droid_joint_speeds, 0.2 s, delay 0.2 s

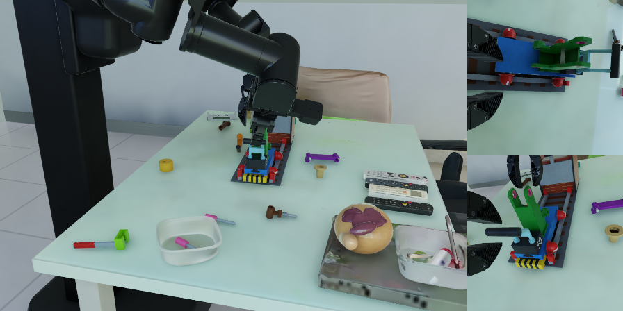R joints -71 -25 89 -49 -126 74 2, 393 -31 168, -30 66 -69, 5 -71 -70, 26. L joints -24 70 -54 -118 19 30 -41, 324 210 127, 5 -49 -87, -99 -12 1, 42. Camera 648 -1114 556, -26 89 -37, 96 28 0

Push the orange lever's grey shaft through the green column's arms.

[-0.03, 0.00, 0.06, -0.01, -0.03, -0.03, 0.02, 0.75, 0.07, 0.20, -0.07, -0.33, -0.12, 0.42, 0.16, 0.61]
